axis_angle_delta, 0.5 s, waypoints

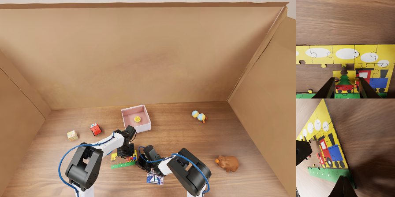R 259 32 14, 27 68 -68, -27 -63 -73, 1. L 305 90 28, 0 -1 -100, 11 -99 1, 27. Camera -47 -32 909, 70 -3 -72, -6 -100 -1

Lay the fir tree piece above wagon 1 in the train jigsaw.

right position: -0.1 -0.2 -0.4; rotation: -0.90 0.37 -0.23 1.0; gripper: 0.3
left position: -0.3 0.0 -1.0; rotation: 0.69 0.72 -0.04 1.5; gripper: 2.6
